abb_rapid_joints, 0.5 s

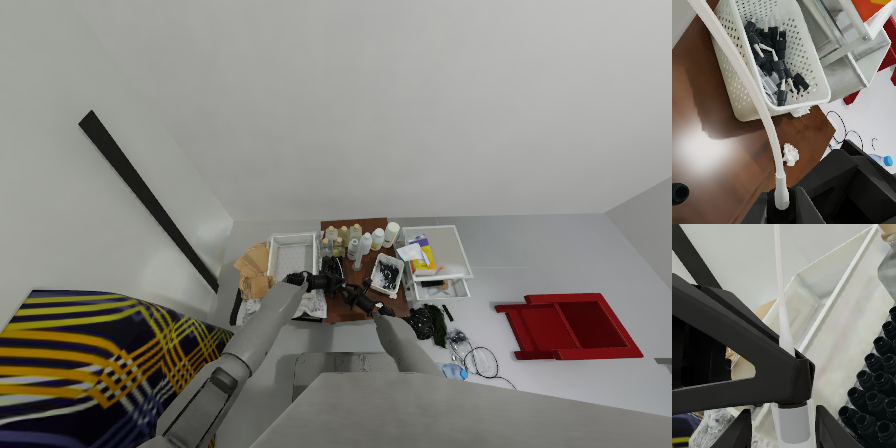R joints 7 -1 15 54 -29 11 50, 422 32 167, 61 79 -7, 56 -49 -66, 29. L joints 3 22 -32 -68 32 24 43, 442 32 186, 19 -85 -48, -56 -50 66, 13. Torso joints -342. Base. Camera 160 61 1086, 54 0 -84, -1 -100 0
T_ROB_R: MoveAbsJ [6.5,-1.5,14.8,53.6,-29.5,10.6,50.4], vmax, fine, tool0;
T_ROB_R: g_MoveTo 29.5;
T_ROB_L: MoveAbsJ [2.5,21.7,-32.2,-68.1,32.4,24.2,42.8], vmax, fine, tool0;
T_ROB_L: g_MoveTo 12.6;
Set_torso [-342.4];
Set_base [0.0,0.0,0.0];

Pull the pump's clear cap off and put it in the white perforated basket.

T_ROB_R: MoveAbsJ [6.5,-1.6,14.4,53.4,-30.0,10.5,50.3], vmax, fine, tool0;
T_ROB_R: g_MoveTo 14.4;
T_ROB_L: g_MoveTo 7.0;
Set_base [-0.1,0.2,0.0];
